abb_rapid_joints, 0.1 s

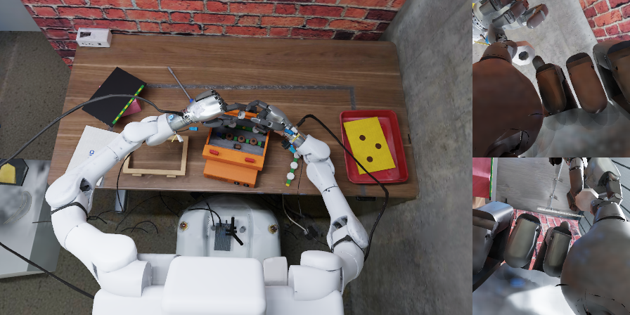R joints -40 -37 -33 -74 60 18 42, 537 -75 258, -20 86 47, -86 -39 34, 38, tips -21 -133 249, -19 -179 249, -3 -137 150, 18 -140 143, 34 -152 127. L joints 6 56 71 -94 40 -26 49, 528 -34 283, 24 -78 -57, 51 -41 76, 25, tips -44 149 236, -44 182 237, -19 146 142, 0 150 132, 19 159 122. Camera 29 -29 1306, 32 0 -95, 3 -100 1
T_ROB_R: MoveAbsJ [-40.1,-37.2,-32.8,-73.9,59.9,18.2,41.9], vmax, fine, tool0;
T_ROB_R: g_MoveTo 37.6;
T_ROB_R: Set_thumb [-21.3,-132.6,248.5];
T_ROB_R: Set_index [-18.8,-178.7,249.0];
T_ROB_R: Set_middle [-3.4,-137.1,150.0];
T_ROB_R: Set_ring [18.2,-140.1,142.8];
T_ROB_R: Set_little [34.1,-151.8,126.8];
T_ROB_L: MoveAbsJ [5.9,55.5,70.6,-94.0,39.6,-25.6,48.8], vmax, fine, tool0;
T_ROB_L: g_MoveTo 24.5;
T_ROB_L: Set_thumb [-44.4,149.2,236.5];
T_ROB_L: Set_index [-44.2,182.0,236.6];
T_ROB_L: Set_middle [-19.0,145.6,141.8];
T_ROB_L: Set_ring [-0.2,150.5,131.6];
T_ROB_L: Set_little [19.0,158.8,122.1];

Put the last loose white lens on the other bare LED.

T_ROB_R: MoveAbsJ [-41.6,-37.5,-33.0,-78.9,59.0,17.9,37.5], vmax, fine, tool0;
T_ROB_R: g_MoveTo 40.4;
T_ROB_R: Set_thumb [-21.2,-132.9,248.4];
T_ROB_R: Set_index [-18.6,-178.2,248.9];
T_ROB_L: g_MoveTo 12.0;
T_ROB_L: Set_thumb [-44.5,148.9,236.6];
T_ROB_L: Set_index [-44.2,182.1,236.6];
